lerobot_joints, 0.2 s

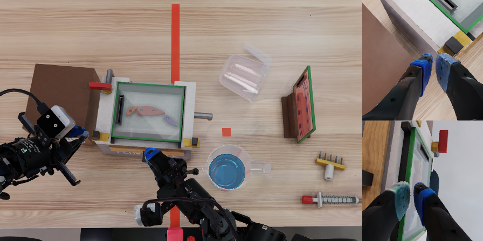R joints -2 28 -66 91 -70 -16 -22, 216 47 132, 74 63 -24, 25 7 97, 4. L joints 11 -62 22 99 -39 -26 10, 253 171 136, 50 -57 -65, -75 -66 0, 5. Camera 44 -13 896, 29 0 -96, -1 -100 0
{"right_j1.pos": -1.7, "right_j2.pos": 28.4, "right_j3.pos": -66.2, "right_j4.pos": 91.0, "right_j5.pos": -69.6, "right_j6.pos": -15.7, "right_j7.pos": -21.7, "right_grip.pos": 5, "left_j1.pos": 10.9, "left_j2.pos": -61.9, "left_j3.pos": 21.7, "left_j4.pos": 98.7, "left_j5.pos": -39.1, "left_j6.pos": -26.2, "left_j7.pos": 10.2, "left_grip.pos": 5}

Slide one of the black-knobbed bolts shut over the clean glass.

{"right_j1.pos": -1.7, "right_j2.pos": 28.4, "right_j3.pos": -66.2, "right_j4.pos": 91.0, "right_j5.pos": -69.6, "right_j6.pos": -15.7, "right_j7.pos": -21.7, "right_grip.pos": 4, "left_j1.pos": 10.6, "left_j2.pos": -61.5, "left_j3.pos": 22.7, "left_j4.pos": 100.4, "left_j5.pos": -38.7, "left_j6.pos": -24.6, "left_j7.pos": 10.5, "left_grip.pos": 5}
